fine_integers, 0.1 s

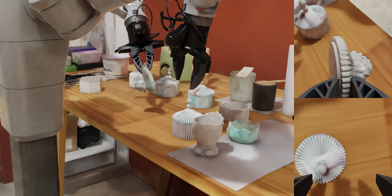R 341 -197 144, -5 18 -98, 15 97 17, 69. L 350 10 133, -26 -63 -73, -83 53 -16, 18. Camera -332 -934 377, 57 78 -27, 81 -59 1
34088,-19747,14408,-2275,-30622,-2664,6930,34983,1002,13303,11361,-22264,6403,1811

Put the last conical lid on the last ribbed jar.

35637,-17641,15338,-6380,-28964,-5408,7042,36247,603,13836,14271,-18932,6347,0
